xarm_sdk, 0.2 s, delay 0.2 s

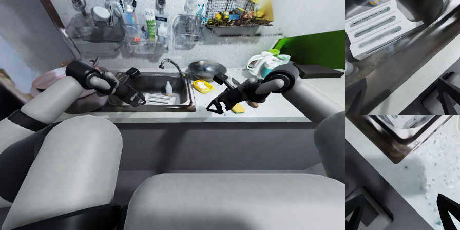R 471 -129 94, 45 45 -77, 71 -71 0, 89. L 514 232 96, 50 -41 -77, -64 -77 -1, 89. Base. Camera 65 60 441, 70 1 -72, 0 -100 -1
right.set_servo_cartesian([471.5, -128.6, 93.7, -179.9, -39.8, 45.0])
right.set_gripper_position(844)
left.set_servo_cartesian([514.1, 232.1, 95.8, -179.3, -39.9, -40.4])
left.set_gripper_position(843)
base.move(0.0, 0.0, 0.0)

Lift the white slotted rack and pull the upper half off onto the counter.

right.set_servo_cartesian([471.5, -128.7, 93.5, -180.0, -39.8, 45.0])
right.set_gripper_position(843)
left.set_servo_cartesian([514.1, 232.0, 96.0, -179.2, -39.9, -40.4])
left.set_gripper_position(841)
base.move(20.3, 2.1, 0.0)
